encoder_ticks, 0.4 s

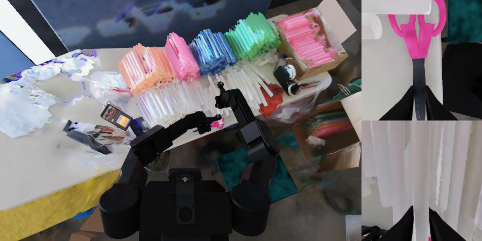R joints -45 24 45 -54 -61 3 73, 547 -209 47, 9 30 -95, 28 -92 -26, 20. L joints 44 3 -67 57 37 -18 -69, 425 -125 18, 6 -22 -97, -96 -29 0, 15. Camera 11 7 1277, 34 0 -94, -2 -100 -1
1534,2322,2565,1435,1358,2082,2873,20,2546,2085,1283,2701,2465,1839,1262,15

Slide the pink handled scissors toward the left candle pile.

1527,2340,2562,1363,1358,2052,2928,0,2522,2008,1289,2803,2473,1851,1228,0
